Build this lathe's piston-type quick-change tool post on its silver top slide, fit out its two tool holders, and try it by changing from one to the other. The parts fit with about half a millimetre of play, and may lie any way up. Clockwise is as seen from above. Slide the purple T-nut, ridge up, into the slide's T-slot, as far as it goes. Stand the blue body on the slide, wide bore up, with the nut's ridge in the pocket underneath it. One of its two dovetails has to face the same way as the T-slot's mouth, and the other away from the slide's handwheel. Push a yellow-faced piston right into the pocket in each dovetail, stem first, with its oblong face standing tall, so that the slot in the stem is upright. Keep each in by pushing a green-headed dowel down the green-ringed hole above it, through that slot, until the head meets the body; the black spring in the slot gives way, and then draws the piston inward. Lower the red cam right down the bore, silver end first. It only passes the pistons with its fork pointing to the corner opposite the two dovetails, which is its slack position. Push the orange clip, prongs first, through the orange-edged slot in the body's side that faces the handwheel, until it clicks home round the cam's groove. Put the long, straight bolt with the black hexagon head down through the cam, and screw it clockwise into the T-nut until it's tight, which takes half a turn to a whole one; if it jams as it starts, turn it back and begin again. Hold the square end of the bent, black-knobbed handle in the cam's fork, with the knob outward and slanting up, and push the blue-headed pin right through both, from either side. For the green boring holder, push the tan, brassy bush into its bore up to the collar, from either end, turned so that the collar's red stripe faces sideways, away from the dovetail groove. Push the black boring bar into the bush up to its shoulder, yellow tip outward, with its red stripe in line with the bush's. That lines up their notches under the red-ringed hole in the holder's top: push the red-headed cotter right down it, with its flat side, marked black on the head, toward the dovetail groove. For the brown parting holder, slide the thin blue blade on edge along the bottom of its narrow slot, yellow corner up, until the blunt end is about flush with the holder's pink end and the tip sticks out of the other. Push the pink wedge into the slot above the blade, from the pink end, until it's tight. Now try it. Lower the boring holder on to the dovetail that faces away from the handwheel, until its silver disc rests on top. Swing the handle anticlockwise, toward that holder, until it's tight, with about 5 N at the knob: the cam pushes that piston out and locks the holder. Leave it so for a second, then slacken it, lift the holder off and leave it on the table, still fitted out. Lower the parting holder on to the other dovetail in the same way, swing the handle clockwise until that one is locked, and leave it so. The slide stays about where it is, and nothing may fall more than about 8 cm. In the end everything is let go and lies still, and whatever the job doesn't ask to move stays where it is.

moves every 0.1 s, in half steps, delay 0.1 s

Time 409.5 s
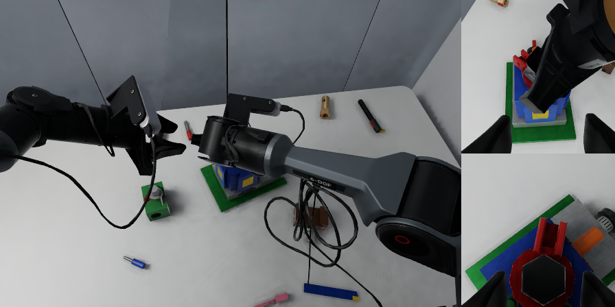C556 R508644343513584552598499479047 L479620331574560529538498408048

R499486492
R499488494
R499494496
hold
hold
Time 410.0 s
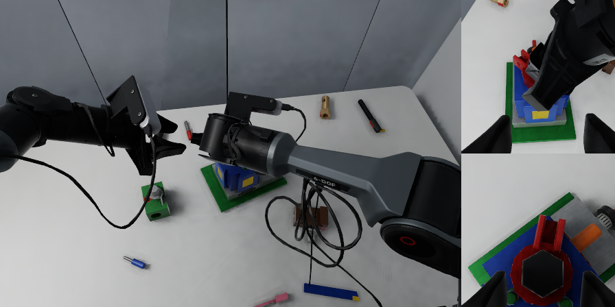C556 R508643342512585551598500479047 L479620331574560529538498408048

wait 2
R499498492497484504500
R500498484493470507500
R499494476490458511500
R494490473490452515500
R498480471494452515500
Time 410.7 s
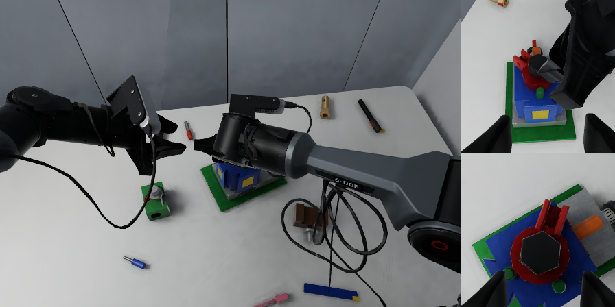C556 R508641338501587549600502494047 L479620331574560529538498408048

R498474469498452518500
R500470468502454518500
R500470466505454521500
R504472468509456521500
R506474469513456522500
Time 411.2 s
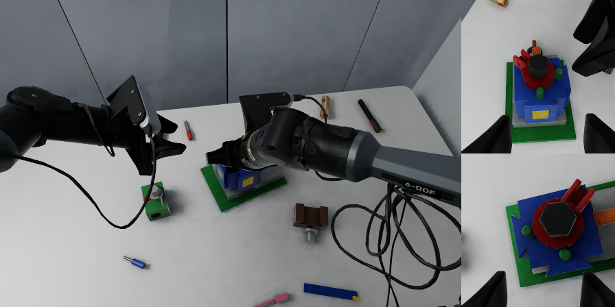C556 R509634330476587543596513526047 L479620331574560529538498408048

R510478471519460523500
R514482474525462524500
R519488478529466524500
R525492481533468525500
R538498485539474523500
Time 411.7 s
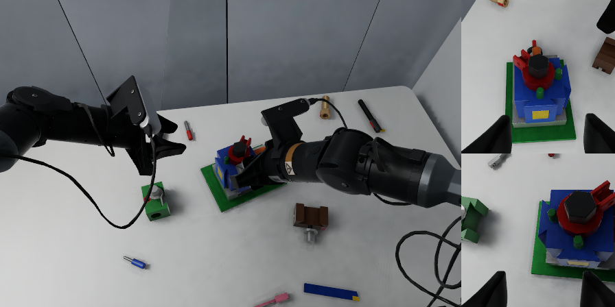C556 R513631323453576544582520554047 L479620331574560529538498408048

R548500488544480522500
R560500490548488518500
R566496491550492515500
R575490494555498509500
R583486497554506507500
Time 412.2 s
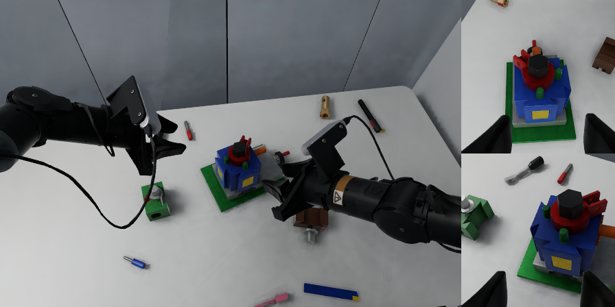C556 R524632318438557555571511569047 L479620331574560529538498408048

R558484504540506505500
R531486506522504505500
R511490510510504503500
R505494507506502503500
R503496504
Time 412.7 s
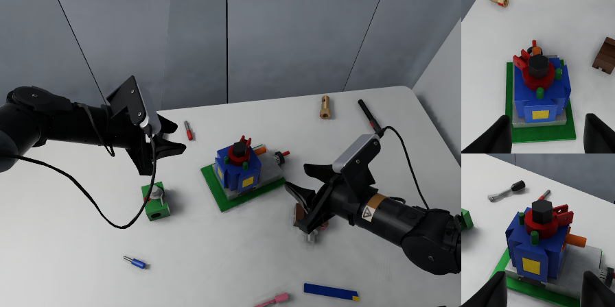C556 R533630318438544565572499569047 L479620331574560529538498408048

R503496504 L503470496496498501500
R503498504 L505442491492496503500
R504500503 L506430489490496503500
L510448483481492510500
L517474480472490514500
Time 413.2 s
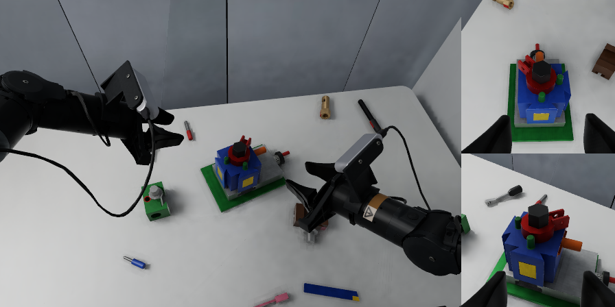C556 R533630318438542566573499569047 L479614331572562530542495409048

L520502483465486518500
L522516485463482519500
L521528491465478522500
L523536495465476524500
L523538497469474524500
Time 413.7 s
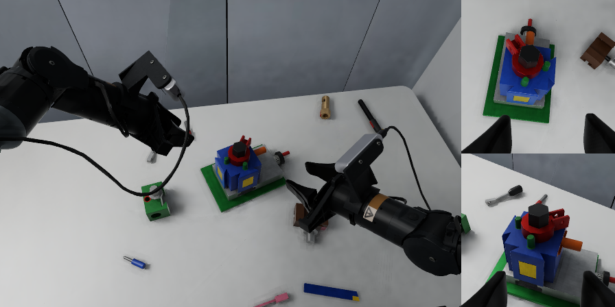C556 R533630318438542566572499569047 L483614329561576522553481418048

L524540499472472527500
L526538501476470527500
L527536506480468528500
L529532510486464526500
L530528514490462527500
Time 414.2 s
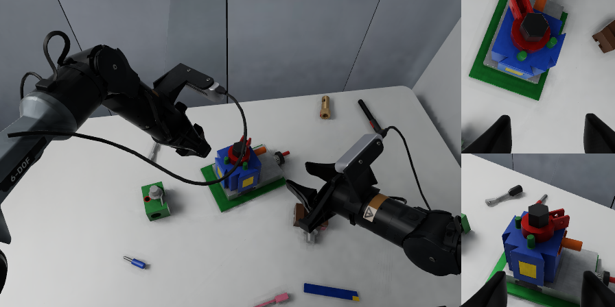C556 R533630318438542566572499569047 L488623328543589515571477434048

L534524519499460526500
L537520523503460525500
L543516528509458521500
L546512532514458518500
L553518541520456513500
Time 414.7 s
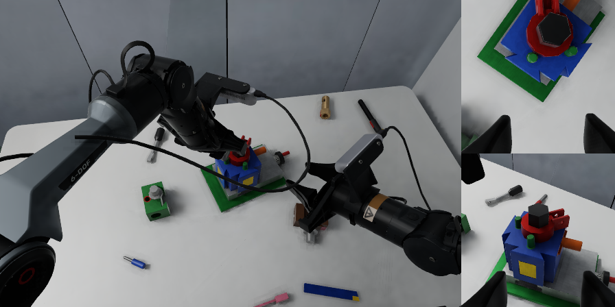C556 R533630318438542566572499569047 L496629330522596520589489456048

L553520545523460509500
L541514540520470505500
L530516536516482502500
L520516533512490500500
L516516530510494499500
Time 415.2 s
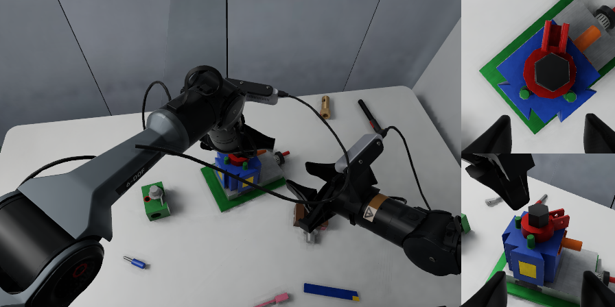C556 R533630318438542566572499569047 L504636335510595531597498476048

L517514526510496499500
L515508524510498499500
L515504520510498499500
L515502520510500499500
L516500518508500499500
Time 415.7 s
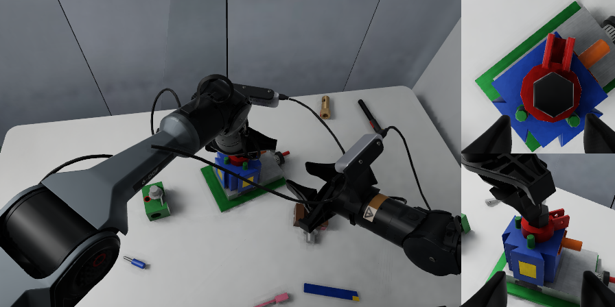C556 R533630318438542566572499569047 L505641338508594533598499479048

L514500518508500499500
L514500516508498499500
L512494514508500499500
L511490511508500499500
L509486511508502499500
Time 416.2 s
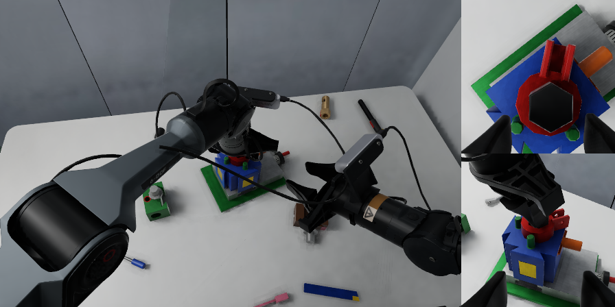C556 R533630318438542566572499569047 L506644340507594534598499480048

L509486509508502499500
L509486509508502499500
L509486509508502499500
L507488507506502499500
L505490505
L502494502
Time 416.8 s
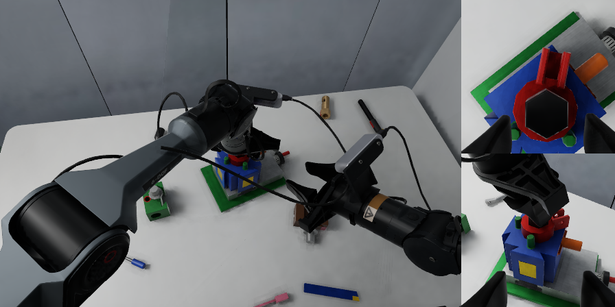C556 R533630318438542566572499569047 L507643341508593536598500480048

L502496500
L500496500
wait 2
L499506504500500500495
L499514508500500500495
L499518510
L497520510
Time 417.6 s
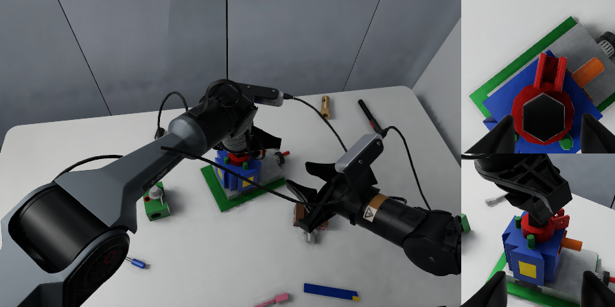C556 R533630318438542566572499569047 L508643342509592537598499479044

L495524509498498502495
L495526509498498502495
L495524509
L495518507500500502462
L495514505500500502462
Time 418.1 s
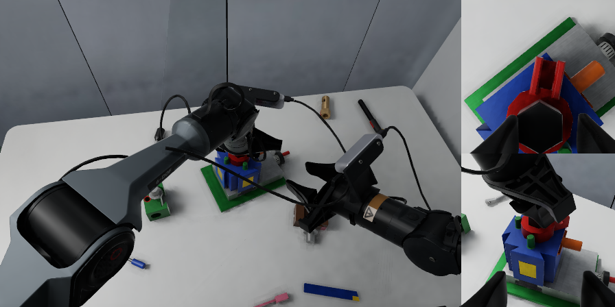C556 R533630318438542566572499569047 L508645343509592537598499479033

L496512503498498500474
L498512502498500502474
L497512504498500502474
L498514502500516502490
L498514502500532502490
L502514500500546502490
L502514500500552502490
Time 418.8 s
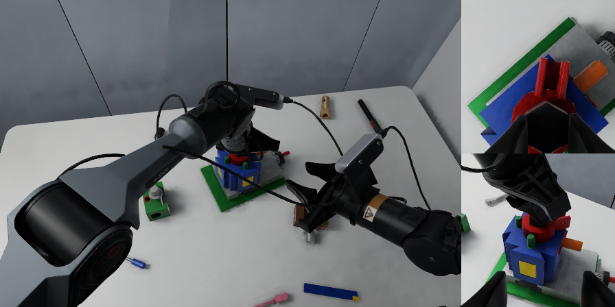C556 R533630318438542566572499569047 L508645343511592537596500471028

L502514500502552502490
L500514500502552502490
L500514498502554502490
L502514498500556502490
L502514498501556504490
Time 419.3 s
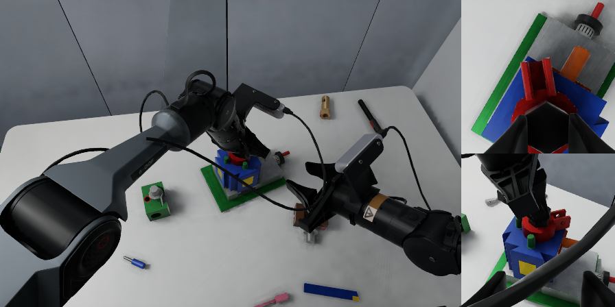C556 R533630318438542566572499569047 L508645343523592531581499442028

L503514496501556504490
L502514498501556504490
L502514498501556504490
L502514498501558504490
L502514498501558504490
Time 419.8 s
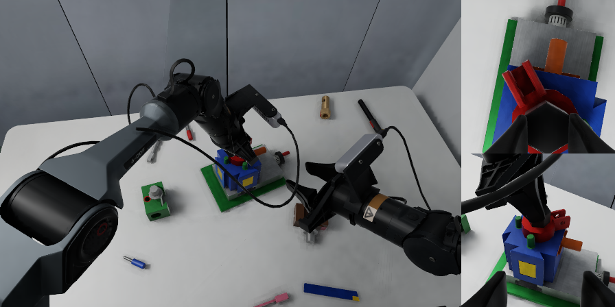C556 R533630318438542566572499569047 L507645343532592521558498418028

L503514496503560504490
L503514496504562503490
L504512497504546503490
L505514495504532503490
L505512493502522502490
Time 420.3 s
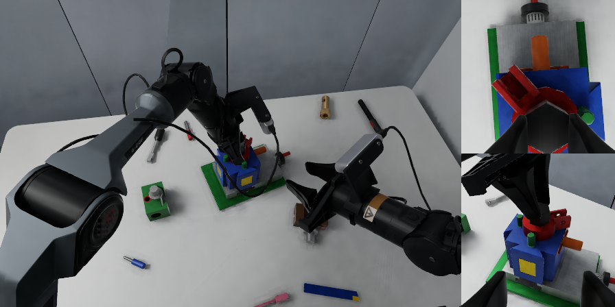C556 R533630318438542566572499569047 L507645344536592512533499406028

L505512493502518502490
L505512495502516502490
L505512495502516500490
L505512495502514500490
L505512495502512502490
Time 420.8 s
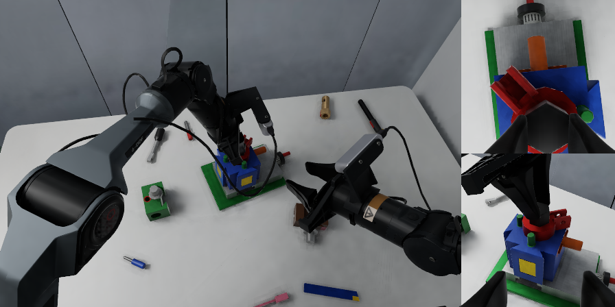C556 R533630318438542566572499569047 L507645344537592511530499404028

L505512495502510502490
L504510497502508502490
L504510497500506502490
L504510497500506502490
L505510495500506500490
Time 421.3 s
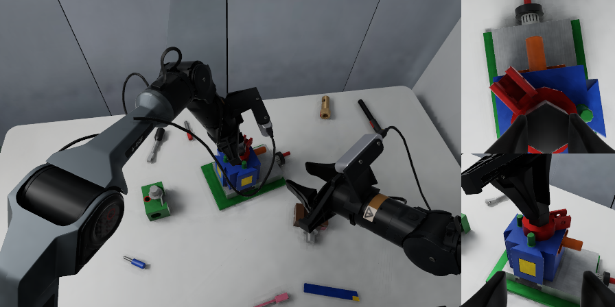C556 R533630318438542566572499569047 L507645344537592510528499404028

L505510495
L504510497
L504510497
L505510495
L502504498500502500490
L500496500500500500490
L500496500500500500516
L500498500500500500516
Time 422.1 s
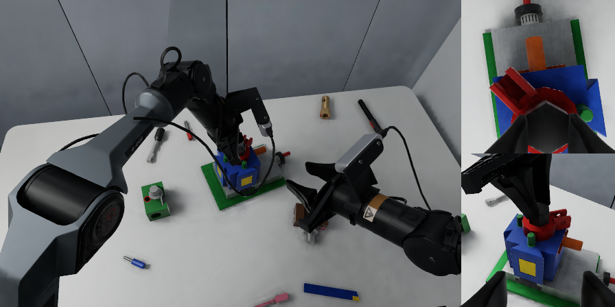C556 R533630318438542566572499569047 L507645344537592510527500404028

L500498500500498500514
L498486500498490498500
L496478499497486496500
L496480499496484497500
L496480499496486497500
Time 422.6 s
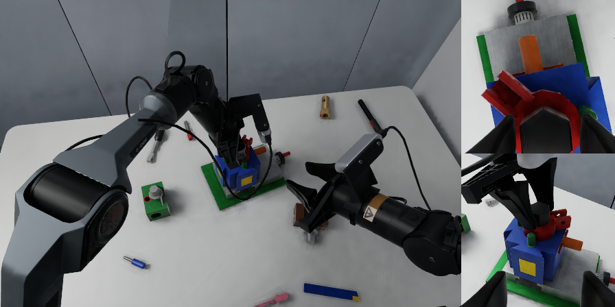C556 R533630318438542566572499569047 L507648344537593509521501402043

L492472499496488497500
L488470496498492498500
L480458495
L475446493
L477460493
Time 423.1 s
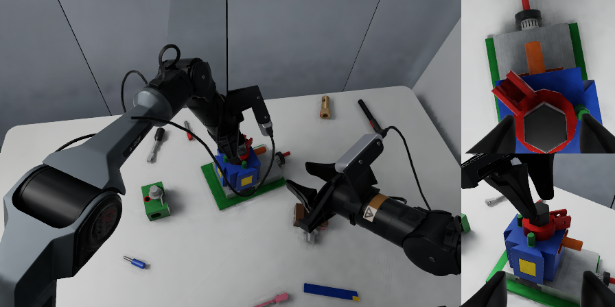C556 R533630318438542566572499569047 L507642343538592511525501403043

L484476498
L490490501
L494496501
L494496503
L494496503
L494496503
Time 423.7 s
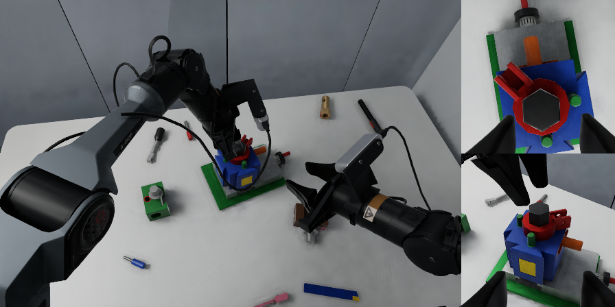C556 R533630318438542566572499569047 L505638343538592511525501403043

L496498501
hold
hold
hold
hold
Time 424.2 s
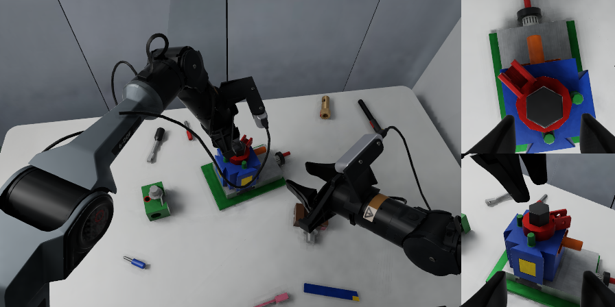C556 R533630318438542566572499569047 L504638343538592511526500404043

L484512500494484503532
L470522500487470504532
L458530500483460506519
L452532500481456506500
L451530502483454506500
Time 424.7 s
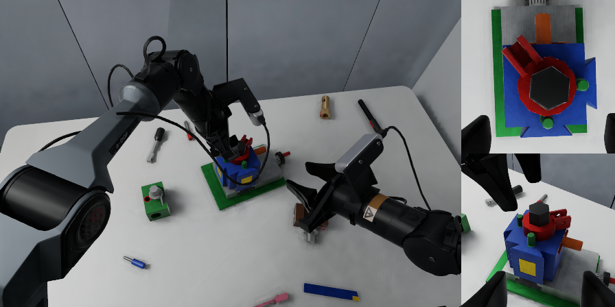C556 R533630318438542566572499569047 L500641342534594509540494409074

L453528502485452506500
L453528502487452506500
L454528500489452505500
L452528500489454505500
L452528500489454507500
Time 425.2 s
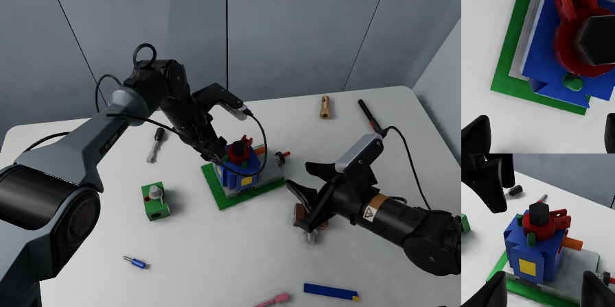C556 R533630318438542566572499569047 L490647341526596507568487428074

L452528500489452507500
L452528498489452507500
L450526495491452507500
L450526493491452507500
L450526493493452509500
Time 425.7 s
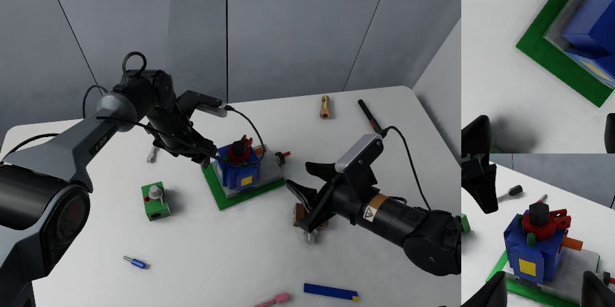C556 R533630318438542566572499569047 L481652339519598505588486455074

L451526491493452509500
L449526491493452509500
L449526489493452507500
L449524489495452509500
L449524487495454509500
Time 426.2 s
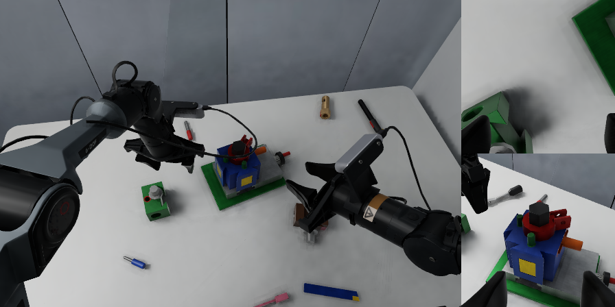C556 R533630318438542566572499569047 L471657336511599503599490488074

L451522487495456509500
L457520488497462508500
L465516489499468508500
L478510495501480504500
L482508496501484504500
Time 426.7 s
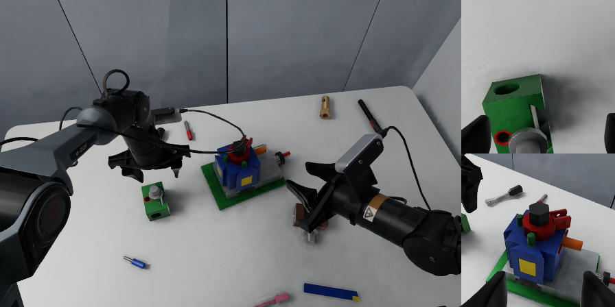C556 R533630318438542566572499569047 L463660333504600500599496516074

L484508496501486504500
L483510494499486504500
L483510494499486504500
L480510495499486504500
L480510495501486504500
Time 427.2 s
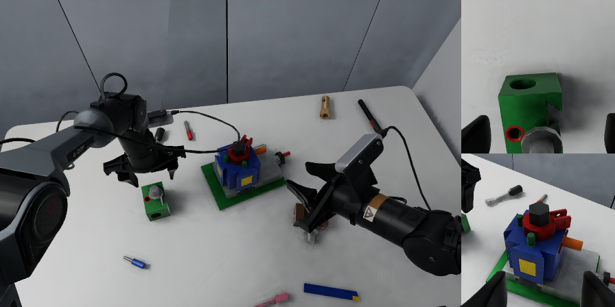C556 R533630318438542566572499569047 L460662332501600499596499527074

L486506496502490502500
L492504499502494502500
L496502501
hold
hold
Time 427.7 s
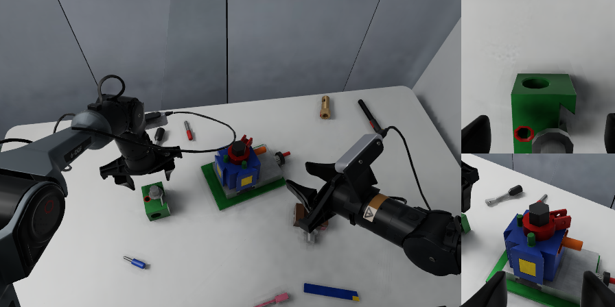C556 R533630318438542566572499569047 L458662331500600499595501533074

hold
L498524502502502500494
L498540502502502500494
L498548502
L498548500
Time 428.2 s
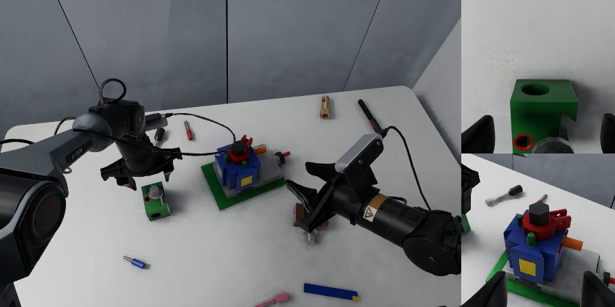C556 R533630318438542566572499569047 L458665332500600501595500532069

L498544498498502500493
L498536498498502500493
L498532498
L500528498
L500526498
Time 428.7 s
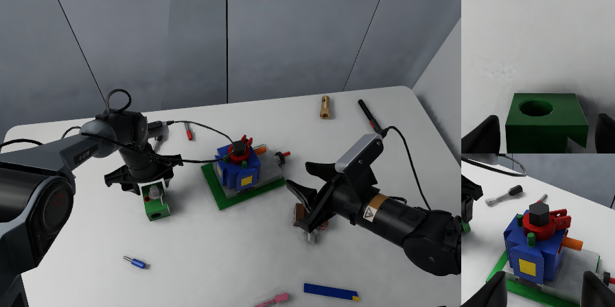C556 R533630318438542566572499569047 L458671332500600501595500533062

L500528498
L501522496
L501520496
L501518496
L501516496
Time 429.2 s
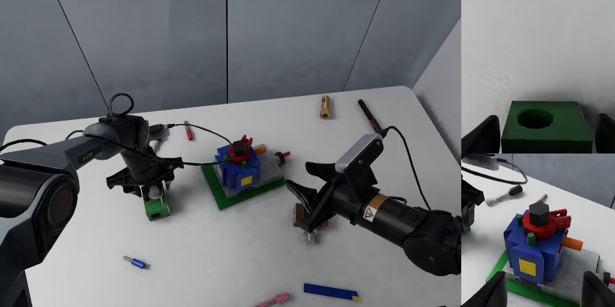C556 R533630318438542566572499569047 L458674332500600501595500533062

L501514496
L501510496498502500460
L501510494498502500460
L499510496498502500460
L501510496498502500460
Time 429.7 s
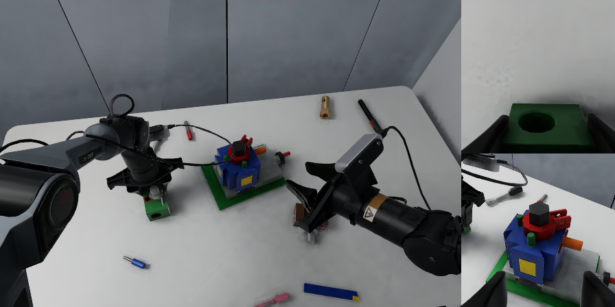C556 R533630318438542566572499569047 L458674332500600501595500533049

L501510496498502500460
L499508496
L499508496
L499508496
L499508496
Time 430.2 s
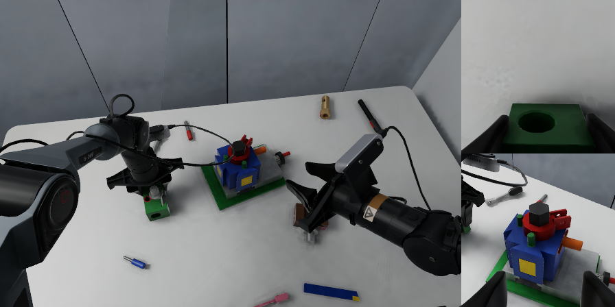C556 R533630318438542566572499569047 L458674332500600501595500532049

L499508496
L499508496
L499508496
L499508496
L499506496
L499508496
L499508496
L499508496
L499508496
L499498496
L499488496
L499468496
L499448494
L499450496
L500456500
L501466504
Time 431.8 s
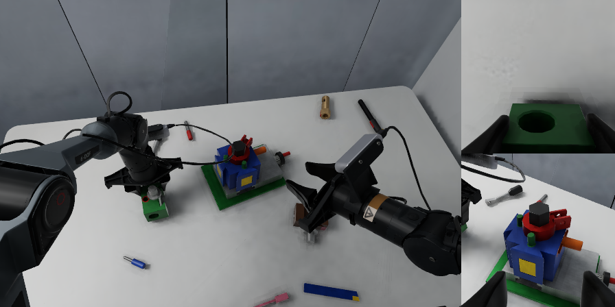C556 R533630318438542566572499569047 L457672331499600499595501531049

L501472508
L503472508
L503472508
L503476508
L501484506
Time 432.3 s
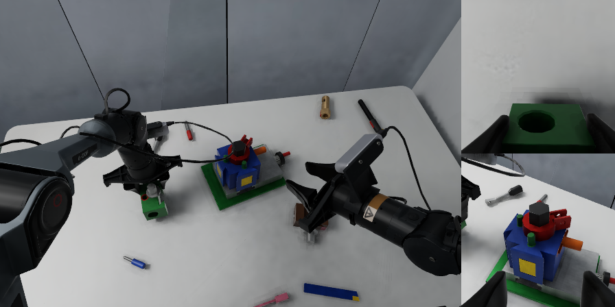C556 R533630318438542566572499569047 L457670331499600500595501531049

L502492502
hold
hold
hold
R500500530498510502506
R500502563496520503506
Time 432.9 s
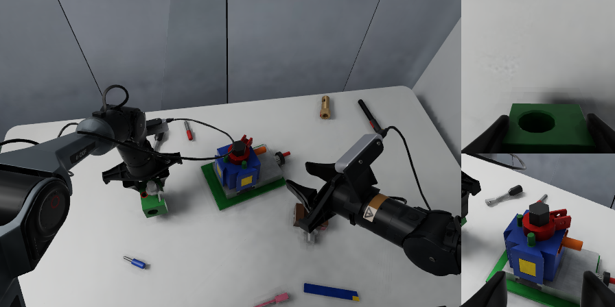C556 R533630318438543566573499569048 L457668332500600500595500531049

R499500587495526505500
R499494568499520506500
R503498569501520504500
R506504575499524504500
R510508590499528504500
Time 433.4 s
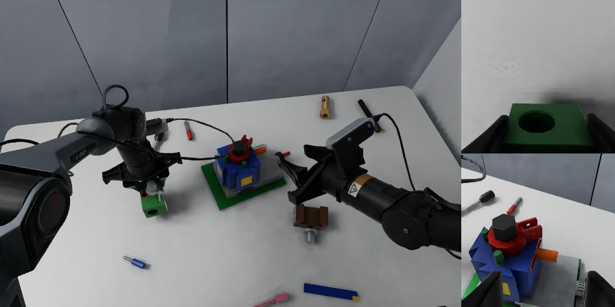C556 R533632331447544572581503558052 L457668332500600500595500531049

R509502568499522504500
R513506566500522502500
R517512571500524502500
R523518586500528502500
R518512563502520502500
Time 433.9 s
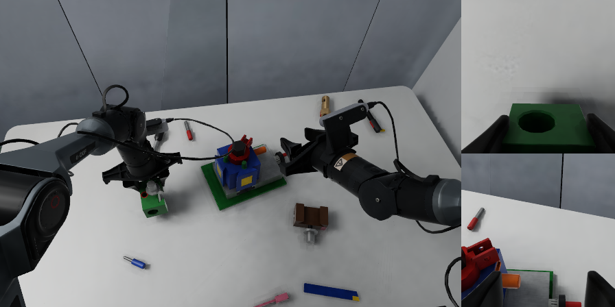C556 R536636345459546579590505544052 L457668332500600500595500531049

R520514561502520500500
R526520564500522500500
R532528577500528500500
R525518558500522500500
R529522554500522498500
